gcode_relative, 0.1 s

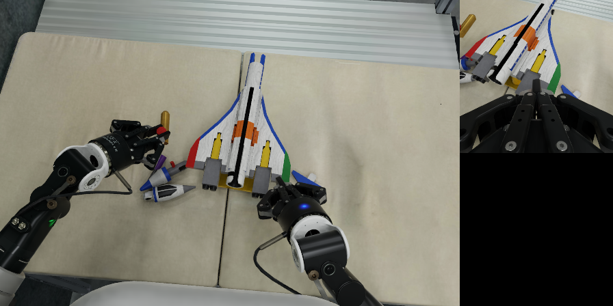R 376 -101 184, 70 24 -67, 33 -94 0, 0. L 489 151 133, 64 -54 -54, 64 77 0, 21. Camera 98 -28 962, 39 3 -92, 8 -100 0

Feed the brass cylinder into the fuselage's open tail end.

T2 G91 G1 X-11.5 Y-8.6 Z4.9 A0.0 B0.2 C-0.7 S0.0
